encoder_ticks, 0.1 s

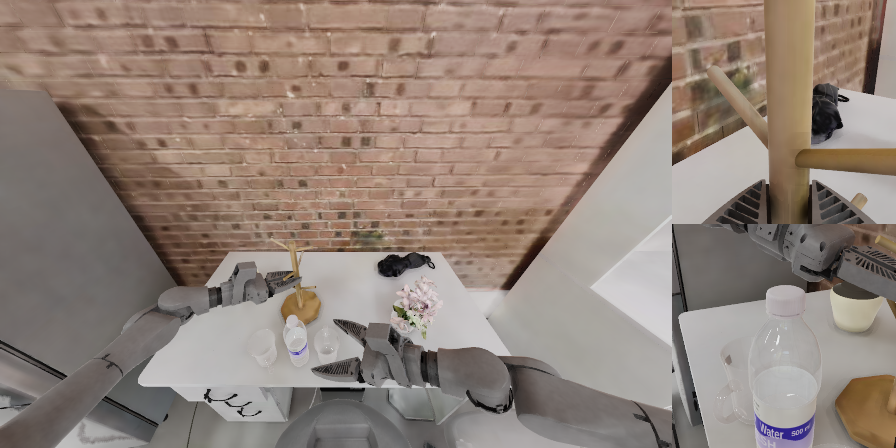R joints -73 -75 -30 -141 35 -8 5, 298 46 180, 37 83 -42, 92 -40 0, 119. L joints 60 48 5 -92 -35 -2 -51, 526 165 185, 52 -81 -28, -84 -55 0, 21. Base. Camera 51 26 721, 84 -1 -54, -1 -100 0
1223,1200,1710,441,2448,1959,2108,119,2734,2599,2101,1000,1653,2024,1472,21,0,0,2048

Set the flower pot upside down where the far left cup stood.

1223,1200,1710,441,2448,1959,2108,120,2685,2599,2126,1059,1653,2000,1402,0,0,0,2048
